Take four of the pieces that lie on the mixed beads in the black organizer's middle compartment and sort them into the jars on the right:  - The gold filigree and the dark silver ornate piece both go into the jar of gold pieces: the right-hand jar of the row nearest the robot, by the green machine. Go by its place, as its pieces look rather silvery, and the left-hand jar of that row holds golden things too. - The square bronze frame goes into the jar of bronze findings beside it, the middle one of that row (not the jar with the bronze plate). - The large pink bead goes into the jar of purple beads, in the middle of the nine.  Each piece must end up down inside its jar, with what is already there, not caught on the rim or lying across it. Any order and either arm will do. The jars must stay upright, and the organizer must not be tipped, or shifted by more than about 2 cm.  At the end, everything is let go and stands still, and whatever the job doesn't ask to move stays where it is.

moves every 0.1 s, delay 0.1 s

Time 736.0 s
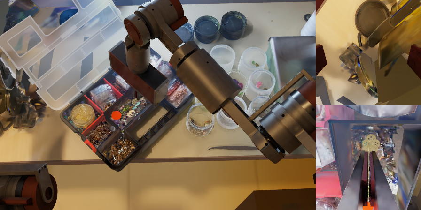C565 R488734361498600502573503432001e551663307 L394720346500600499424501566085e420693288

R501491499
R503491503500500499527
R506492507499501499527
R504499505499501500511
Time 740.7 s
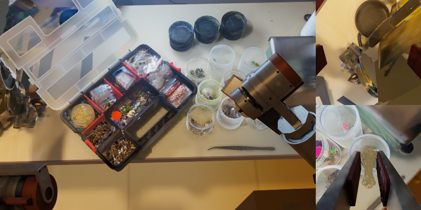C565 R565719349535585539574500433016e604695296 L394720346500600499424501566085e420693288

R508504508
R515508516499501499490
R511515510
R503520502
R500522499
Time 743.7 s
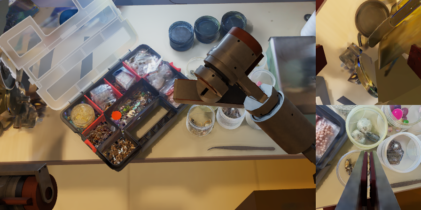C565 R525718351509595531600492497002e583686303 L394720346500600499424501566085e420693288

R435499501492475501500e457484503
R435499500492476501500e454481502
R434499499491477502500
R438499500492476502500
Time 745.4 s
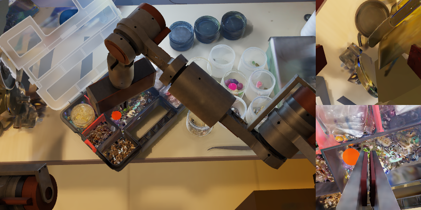C565 R477728353493599510585500553002e551667305 L394720346500600499424501566085e420693288

R500515500
R500515500
R500511499
R500506500
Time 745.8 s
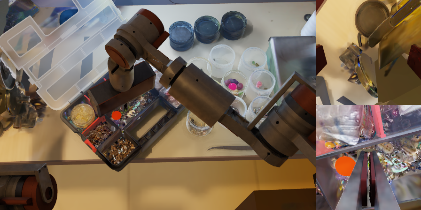C565 R477734353494599510585500553002e552666306 L394720346500600499424501566085e420693288

R504503500499500499500
R508501501498500498500
R511500501497500498500
R511500501496500498500
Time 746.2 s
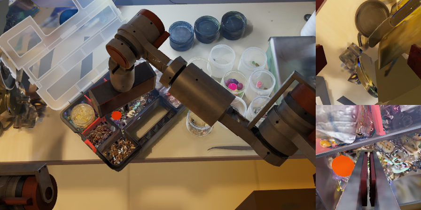C565 R479734353495600507585500553002e552666306 L394720346500600499424501566085e420693288

R511500502496500498500e497499498
R511500502497500498500e497500497
R506497500
R502492500
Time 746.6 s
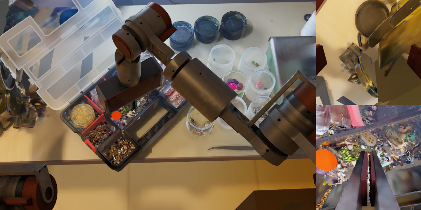C565 R483734354498600503585500553002e551665306 L394720346500600499424501566085e420693288

R496492501501500501530
R492493503503500502530
R495499502502501501513
R499505500
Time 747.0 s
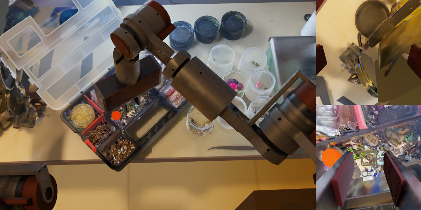C565 R481732355496600505585500553031e551665306 L394720346500600499424501566085e420693288

R500504500
hold
hold
hold
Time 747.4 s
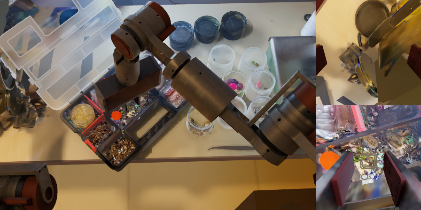C565 R481733355496600505585500553031e551665306 L394720346500600499424501566085e420693288

R500501499500498500500
R501502499500496500500
R501502499
R500502499
R500504500
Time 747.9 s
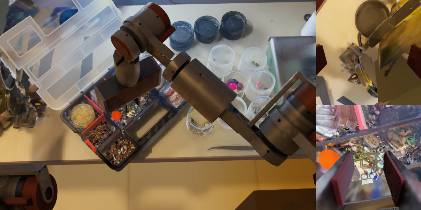C565 R481733354496600505584500555031e552666306 L394720346500600499424501566085e420693288

R500505500
R499503499
R500501500
hold
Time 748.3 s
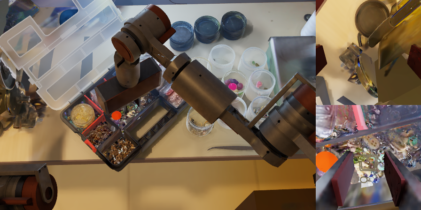C565 R481735354496600505584500555031e552666306 L394720346500600499424501566085e420693288

hold
R500500499500500500479
R500500499500500500479
R500500500500500500492
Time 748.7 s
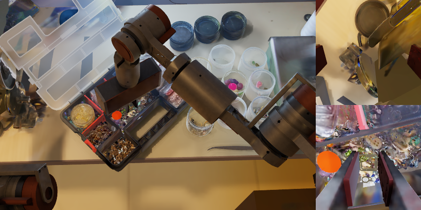C565 R481735354496600505584500555019e552666306 L394720346500600499424501566085e420693288

R500500500500500500493
R500500500500500500492
R500500500500500500492
hold
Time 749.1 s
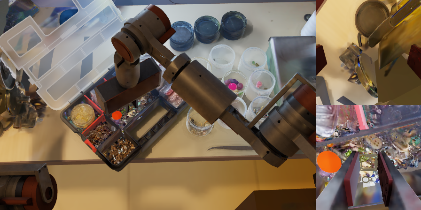C565 R481735354496600505584500555019e552666306 L394720346500600499424501566085e420693288

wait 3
R500490500
R500481501
R501469501
R502460501
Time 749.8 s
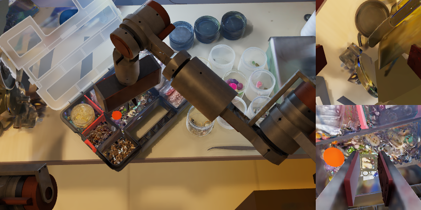C565 R481727354497600505583500555019e553665307 L394720346500600499424501566085e420693288

R523468499e515505505
R544479497499500499490e530521503
R558494496497501498490
R559499496
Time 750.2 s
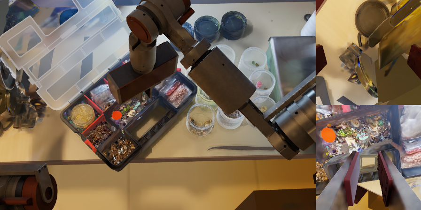C565 R496717354497600504583500555019e563669310 L394720346500600499424501566085e420693288

R561502496
R561502496498501499490
R560502496e537522492
R560501496498500499490e535521490
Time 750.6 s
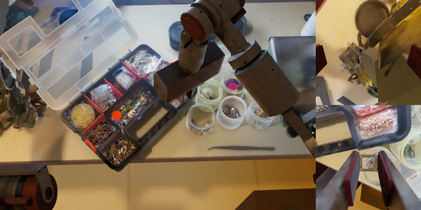C565 R521717352498600502583500555019e582678310 L394720346500600499424501566085e420693288

R558502495
R557502496499501499490
R544510497
R531518498
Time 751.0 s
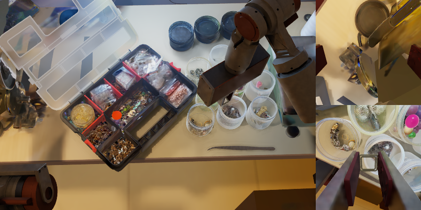C565 R544719352500600500584500554019e595684307 L394720346500600499424501566085e420693288

R515516499e506512489
R505511500e496508492
R499505499
R500502499
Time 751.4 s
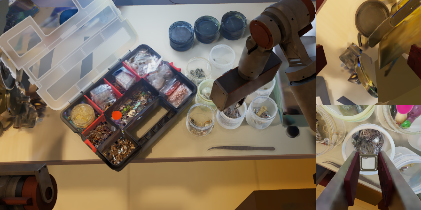C565 R548724351500600500584500555019e599688304 L394720346500600499424501566085e420693288

hold
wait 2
R500504501499500499490
R499508502
R499515501
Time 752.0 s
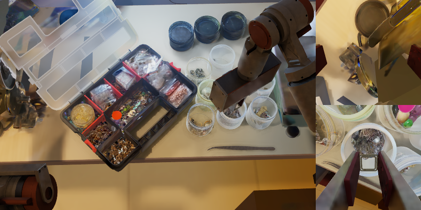C565 R548725351501600499584500555019e599689303 L394720346500600499424501566085e420693288

R500520500
R501522499
R500522499
R500518499
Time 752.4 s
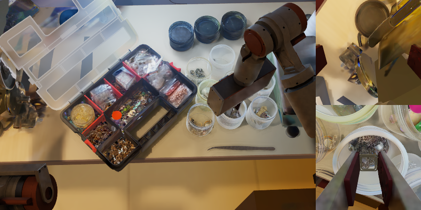C565 R547734352500600499584500555019e599691301 L394720346500600499424501566085e420693288

R500514499
R501507500499500500514
R501502500499500500508
Re497502497
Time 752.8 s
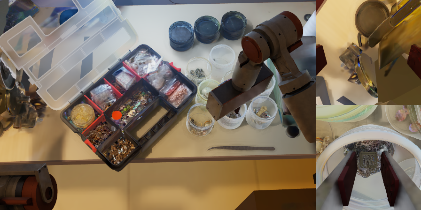C565 R547738351501600498584500555028e599692299 L394720346500600499424501566085e420693288

Re497503497
hold
hold
hold
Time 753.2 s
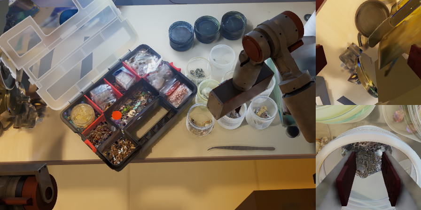C565 R548738352501600499584500555027e599692299 L394720346500600499424501566085e420693288

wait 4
R500490500
R500479500
R499468499
R500462497
R500461492
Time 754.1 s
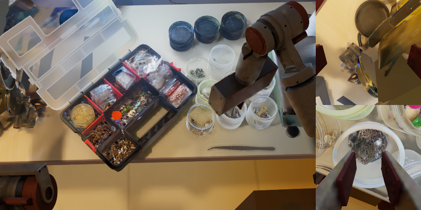C565 R548726351501600498584500555027e598689302 L394720346500600499424501566085e420693288

R500462487501500501500
R500463485
R500463485
R499479492
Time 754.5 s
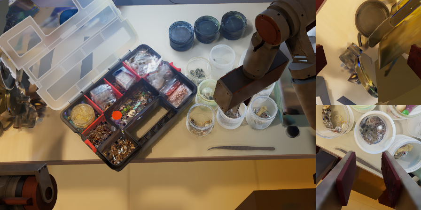C565 R548710344500600499584500555027e596686305 L394720346500600499424501566085e420693288

R499495498
hold
hold
hold
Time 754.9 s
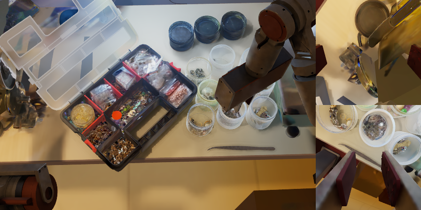C565 R548708344500600499583501555027e595685306 L394720346500600499424501566085e420693288

hold
hold
hold
hold
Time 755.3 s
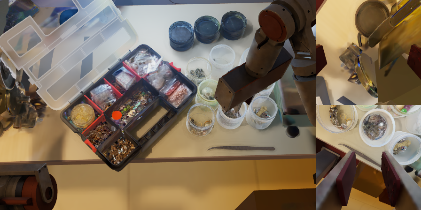C565 R548708344500600499584501555027e595685306 L394720346500600499424501566085e420693288

hold
hold
hold
hold
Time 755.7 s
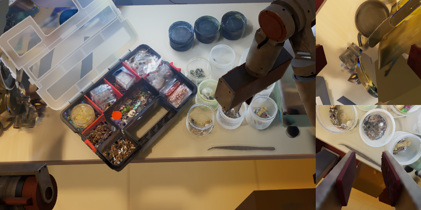C565 R548708344500600499584501555027e595685306 L394720346500600499424501566085e420693288

hold
hold
hold
hold
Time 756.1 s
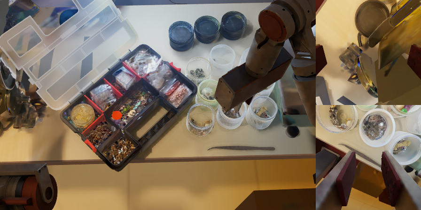C565 R548708344500600499584501555027e595685306 L394720346500600499424501566085e420693288

done
